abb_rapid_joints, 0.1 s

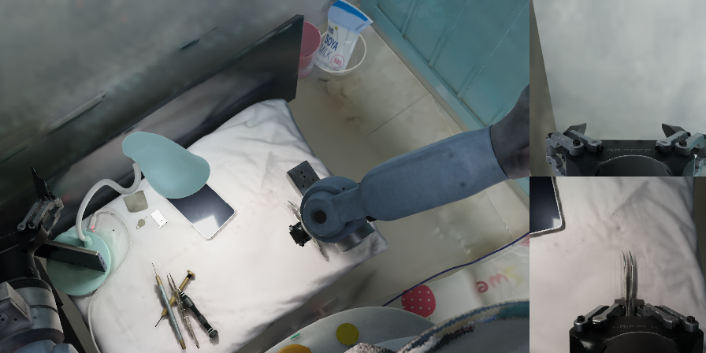R joints -21 53 -67 83 111 -13 48, 319 -170 82, 13 -1 -99, 0 -100 1, 10. L joints 73 -80 -31 -115 -8 25 5, 535 208 462, 95 -14 -29, -15 -99 -2, 104. Camera 127 49 1284, 26 -17 -95, -54 -84 0
T_ROB_R: MoveAbsJ [-21.4,53.1,-66.8,82.8,110.7,-13.3,47.9], vmax, fine, tool0;
T_ROB_R: g_MoveTo 10.3;
T_ROB_L: MoveAbsJ [72.8,-80.0,-31.1,-114.9,-7.5,25.0,5.2], vmax, fine, tool0;
T_ROB_L: g_MoveTo 103.6;

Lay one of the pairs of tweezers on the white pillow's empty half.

T_ROB_R: MoveAbsJ [-21.5,52.9,-66.6,83.0,110.7,-13.3,47.4], vmax, fine, tool0;
T_ROB_R: g_MoveTo 27.4;
